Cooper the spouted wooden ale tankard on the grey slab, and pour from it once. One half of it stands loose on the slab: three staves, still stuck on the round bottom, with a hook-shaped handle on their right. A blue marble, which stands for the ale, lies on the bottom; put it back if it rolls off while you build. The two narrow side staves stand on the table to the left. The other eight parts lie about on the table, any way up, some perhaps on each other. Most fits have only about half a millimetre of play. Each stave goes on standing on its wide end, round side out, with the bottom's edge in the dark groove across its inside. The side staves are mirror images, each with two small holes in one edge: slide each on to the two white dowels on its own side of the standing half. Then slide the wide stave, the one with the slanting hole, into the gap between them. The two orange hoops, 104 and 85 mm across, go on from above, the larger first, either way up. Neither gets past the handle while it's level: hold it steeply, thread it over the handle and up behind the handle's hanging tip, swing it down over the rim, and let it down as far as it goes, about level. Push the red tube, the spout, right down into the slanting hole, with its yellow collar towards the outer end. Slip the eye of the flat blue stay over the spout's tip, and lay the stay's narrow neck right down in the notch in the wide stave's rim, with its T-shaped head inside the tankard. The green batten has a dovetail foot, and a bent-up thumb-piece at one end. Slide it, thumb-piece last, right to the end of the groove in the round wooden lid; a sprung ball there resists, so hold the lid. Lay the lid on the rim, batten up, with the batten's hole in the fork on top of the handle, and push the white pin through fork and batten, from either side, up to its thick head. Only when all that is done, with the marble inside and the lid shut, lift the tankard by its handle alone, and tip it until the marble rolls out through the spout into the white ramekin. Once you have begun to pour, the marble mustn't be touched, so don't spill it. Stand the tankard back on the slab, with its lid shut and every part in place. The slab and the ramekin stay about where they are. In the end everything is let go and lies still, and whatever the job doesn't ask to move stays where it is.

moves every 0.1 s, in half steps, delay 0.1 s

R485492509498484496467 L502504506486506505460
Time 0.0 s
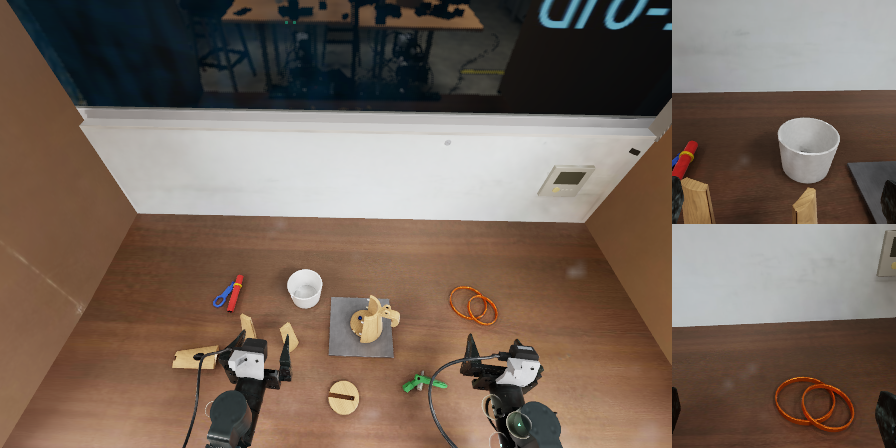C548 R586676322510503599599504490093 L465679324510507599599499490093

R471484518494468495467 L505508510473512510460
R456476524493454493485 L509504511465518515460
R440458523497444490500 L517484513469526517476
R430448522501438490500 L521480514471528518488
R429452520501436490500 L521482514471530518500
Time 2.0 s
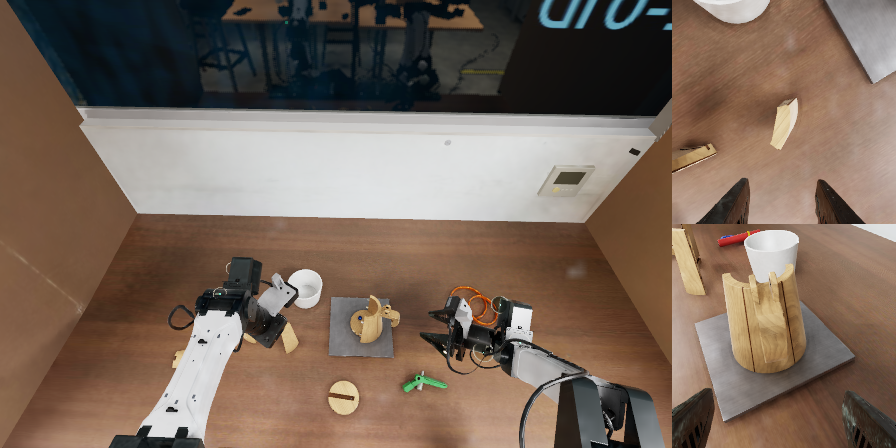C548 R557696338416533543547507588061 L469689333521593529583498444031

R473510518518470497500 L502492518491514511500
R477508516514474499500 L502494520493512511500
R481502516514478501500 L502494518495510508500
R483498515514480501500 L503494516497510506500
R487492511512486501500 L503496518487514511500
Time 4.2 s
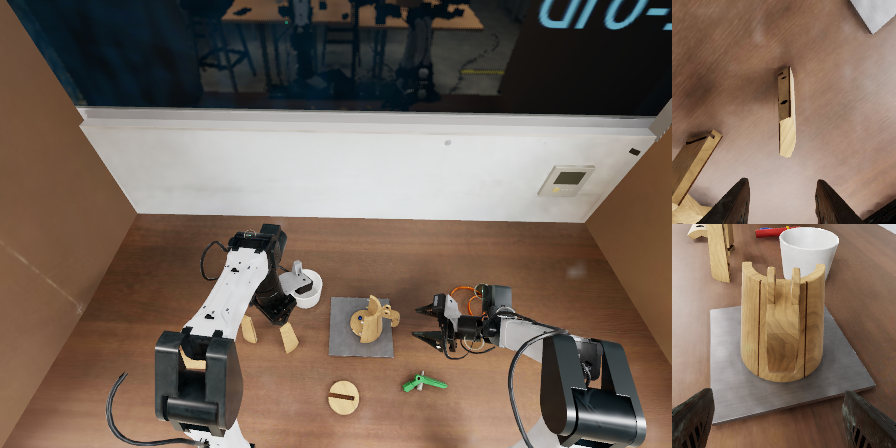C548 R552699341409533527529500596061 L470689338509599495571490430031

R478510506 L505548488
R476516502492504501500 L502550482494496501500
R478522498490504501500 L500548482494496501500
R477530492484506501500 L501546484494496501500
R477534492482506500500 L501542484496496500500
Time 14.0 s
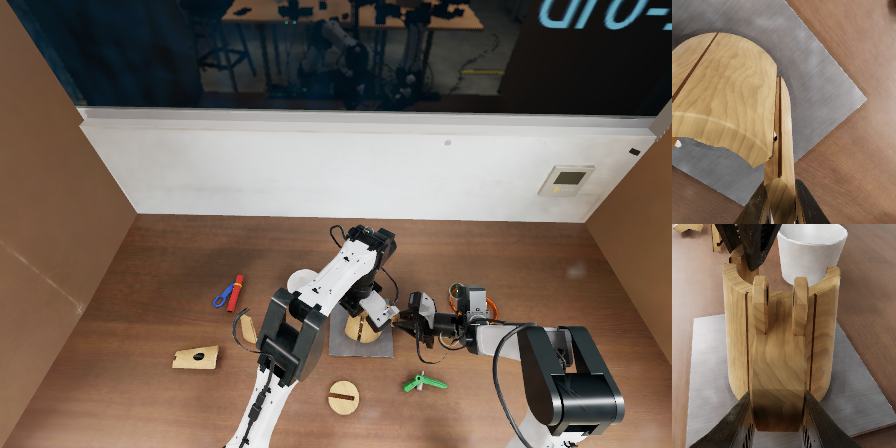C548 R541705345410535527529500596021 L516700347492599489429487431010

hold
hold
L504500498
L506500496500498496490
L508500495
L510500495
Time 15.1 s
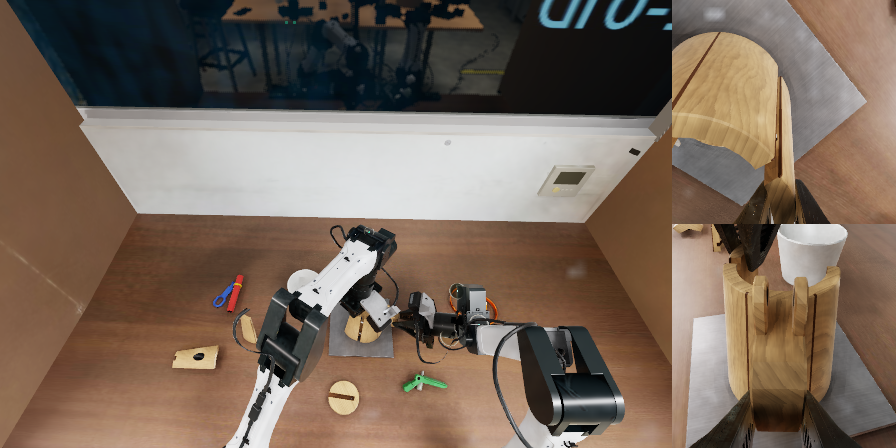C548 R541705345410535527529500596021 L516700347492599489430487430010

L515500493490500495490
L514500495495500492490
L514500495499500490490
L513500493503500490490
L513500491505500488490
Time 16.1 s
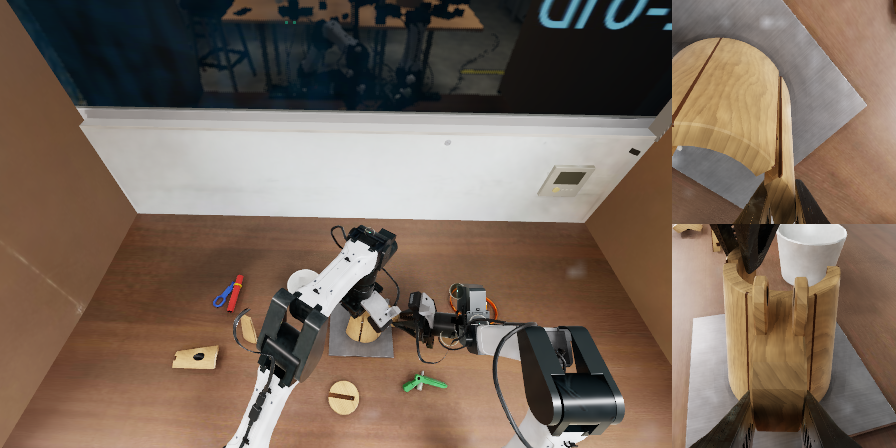C548 R541705345410535527529500596021 L517700347493599488430487430010

L516502495495500492490
L514502495495500492490
L514502495495500492490
L514502495495500492490
L514500495495500492490
L514500495495500492490
L514500495495500492490
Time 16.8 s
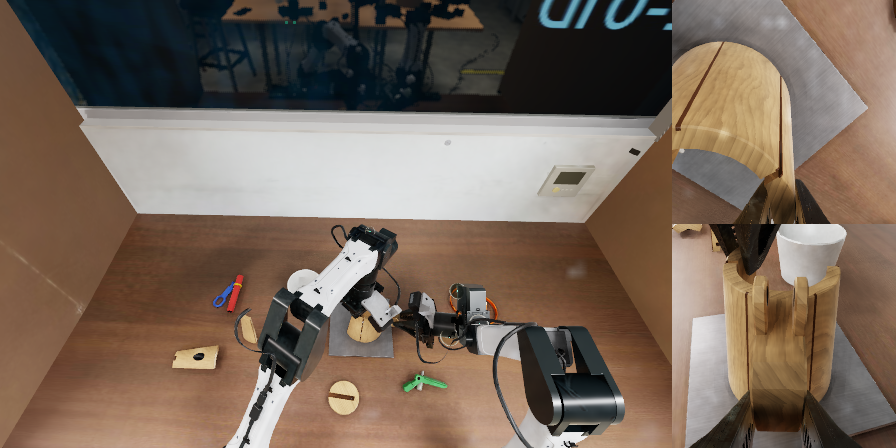C548 R541705345410535528529500596021 L518700347494599488430487430010

L511502493495500492490
L511500493498500494490
L511500491
L509500493
L505500494
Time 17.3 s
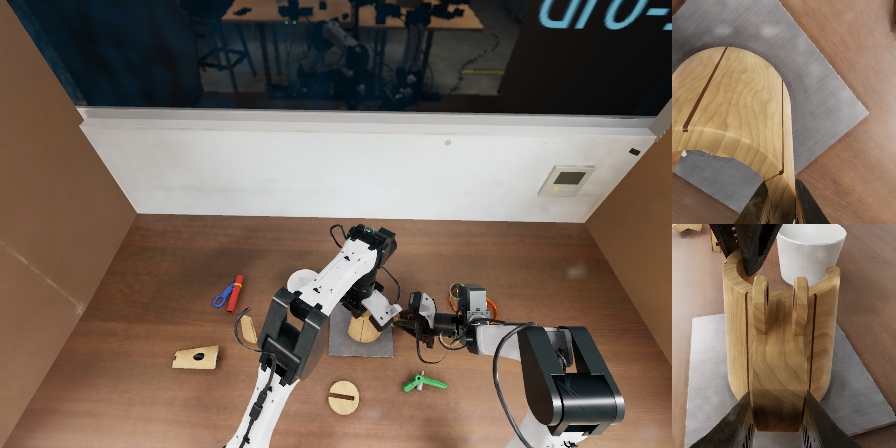C548 R541705345410535528529500596021 L518700346496599486430487429010

L505500494
L505500494
L503500494
L503500494
L503500494
L503500494
L503500494
L503500494
L503500494
L503500494
L504500496
L504500498502502496490
L504500500504502496490
L506502501505502494490
L506502498500500496490
L504502496496500498490
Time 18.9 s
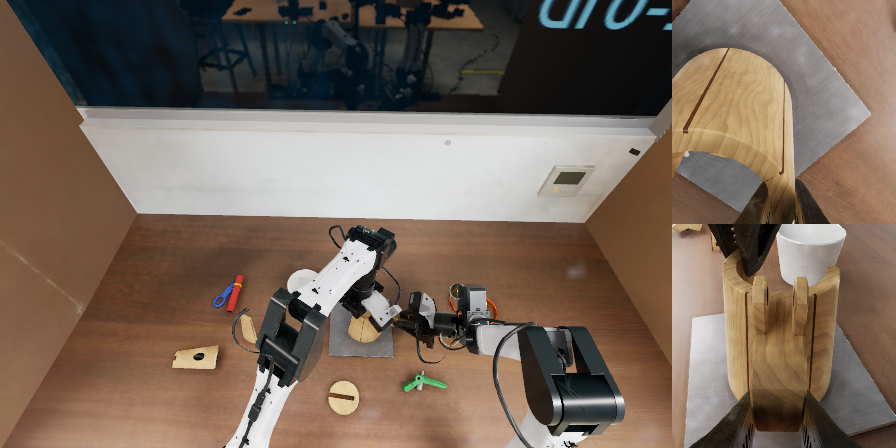C548 R541705345410535528529500596021 L518700346497599487430489430010

L505502494492500499490
L505502492488500499490
L508502495492502499490
L508502497
L510502501498504498490
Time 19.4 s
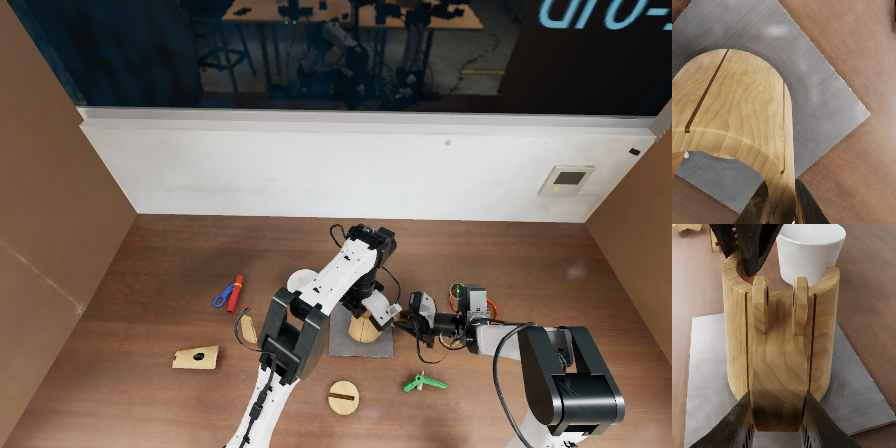C548 R541705345411535528529500596021 L519700347497599486430488430010

L510502503
L510502501502502498490
L508500497506502496490
L505500494505502494490
L505500492507502493490
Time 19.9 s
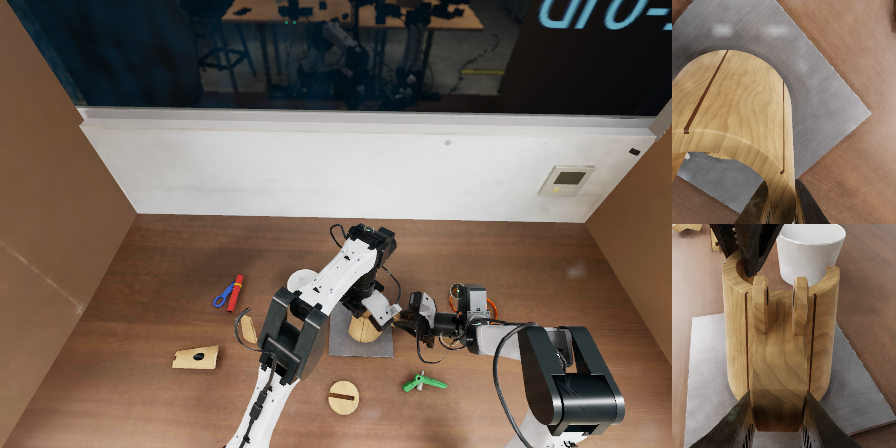C548 R541705345411535528529500596021 L519700346497599486429489431010

L503500494504504500490
L502500496501506506490
L500500498499508510490
L500500502501508512490
L500500502501508512490
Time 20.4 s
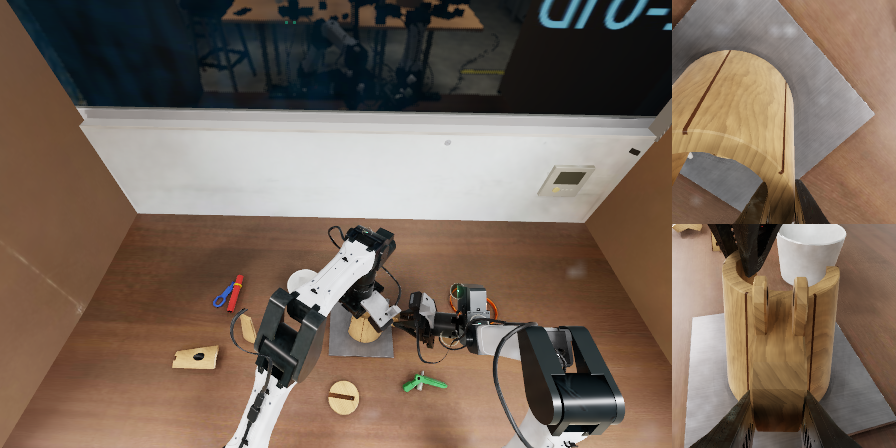C548 R541705345410535528529500596021 L519700346498599488428490431010

L500500502503506510490
L500500502503506508490
L500500500503506508490
L500500500503506508490
L500500500502504506490
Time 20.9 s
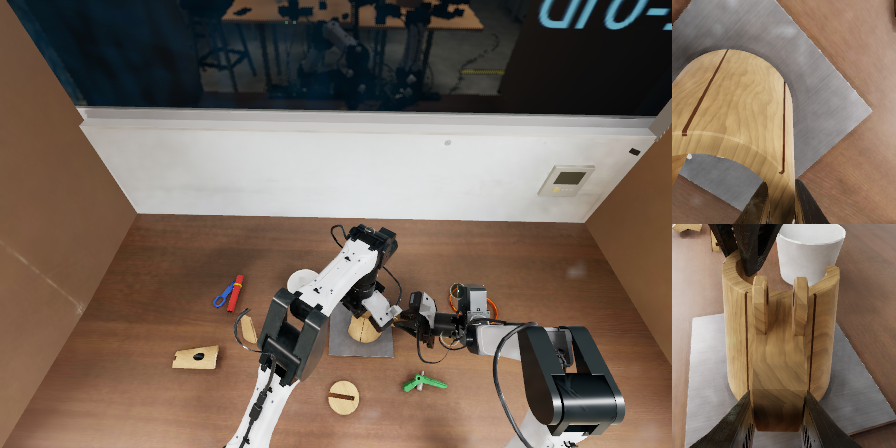C548 R541705345410535528530500596021 L519700347496599487428488432010

L500500500502504506490
L500502500502504506520
L500500500502504506520
L496500502505504508515
L473498518507498509500
L473498518507498509500
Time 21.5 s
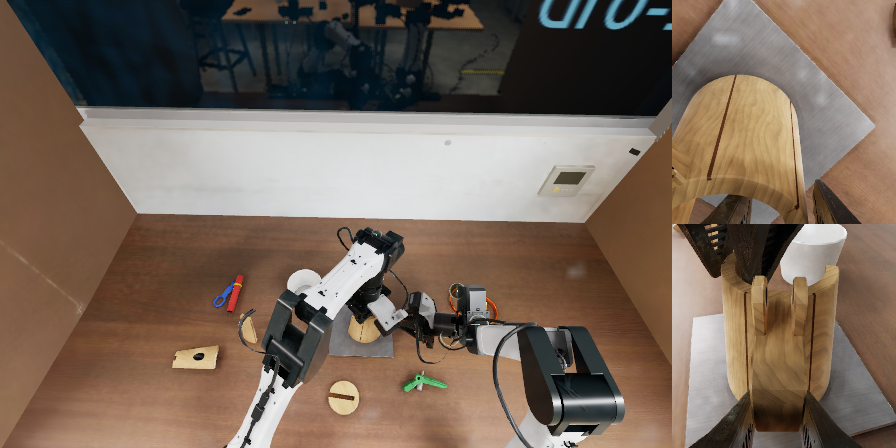C548 R541705345410535528529500596021 L522700344497599486425489434029

L473500516505498510500
L473500516505498510500
L477500516507498507500
L487476517510500501500
L493452517514498497500
L495434516517494493500
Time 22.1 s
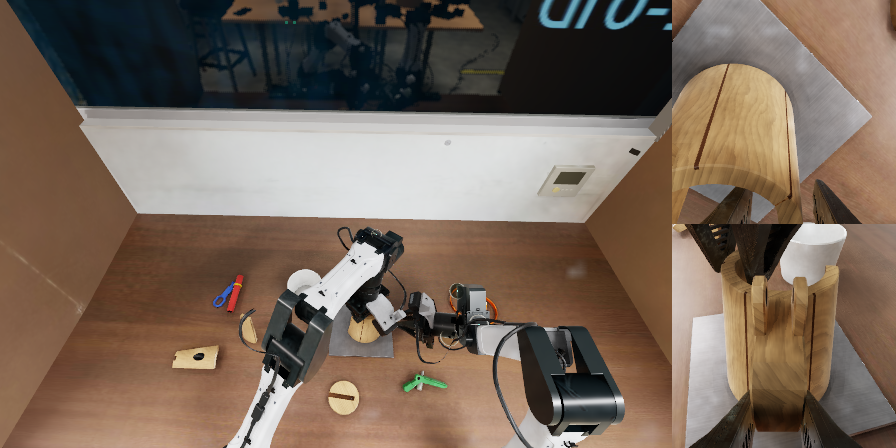C548 R541705345410535528529500596021 L521700345494599488426488434029

L495422514519488488500
L485422513517476491500
L477424516515466493500
L469436517514454495500
L467448515512446497500
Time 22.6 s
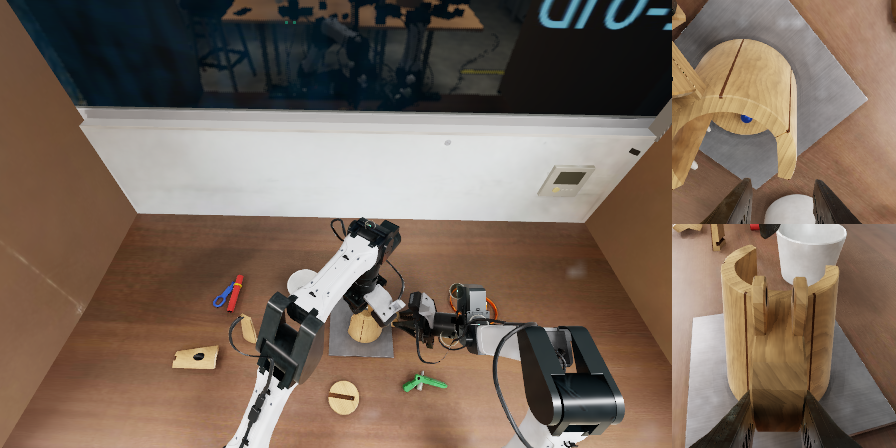C548 R541705345410535528529500596021 L518692348497600493431492428029

L463450513510442497500
L463448511510440497500
L463446511512438497500
L465446511512438497500
L465448509512440497500
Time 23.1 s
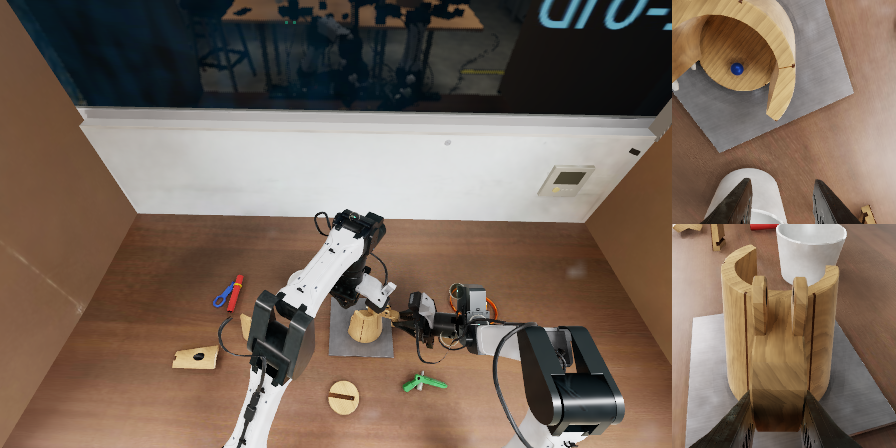C548 R541705345410535528529500596021 L511690350496600492459492409029

L465452509512440499500
L464454507512440499500
L462456507512440499500
L462458505512438499500
L460460503510438499500
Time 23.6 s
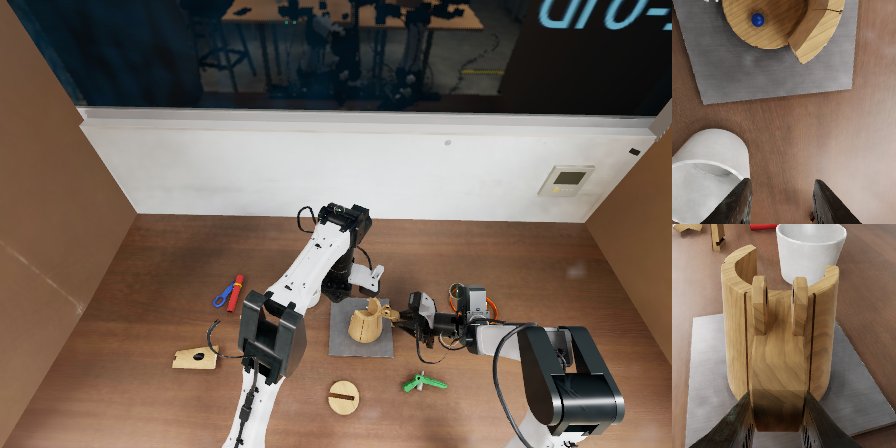C548 R541705345410535528529500596021 L504686353497600494492494401029

L460466497508438501500
L457470496506438501500
L457472494504438502500
L457474494504438502500
L457474494506438501500
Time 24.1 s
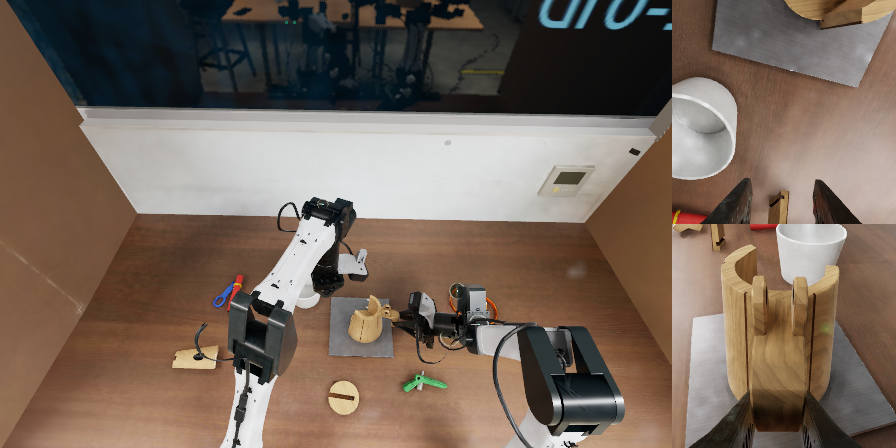C548 R541705345410535528529500596021 L496684355497600495527496404029

L457474492506438503500
L457474492506438503500
L457476492506438503500
L459478489506438503500
L459480489508438503500
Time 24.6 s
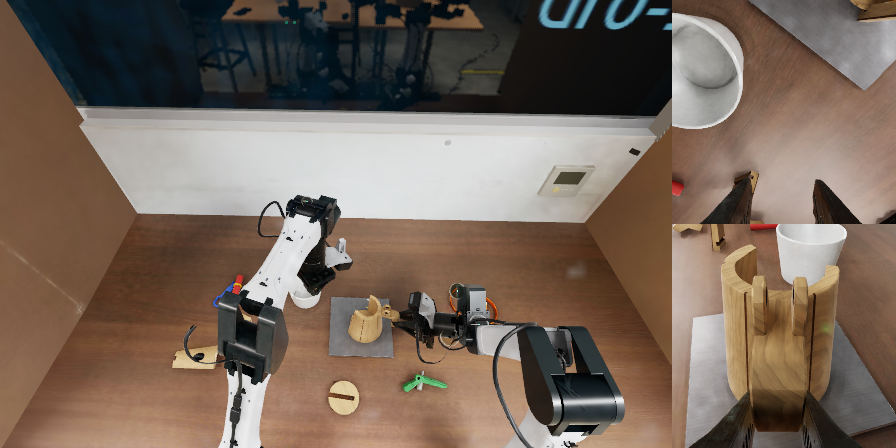C548 R541705345410535528529500596021 L488684355496600494559497419029

L459478489508438503500
L459478491508438503500
L459478493508438503500
L459480491508438503500
L459480491510438505500
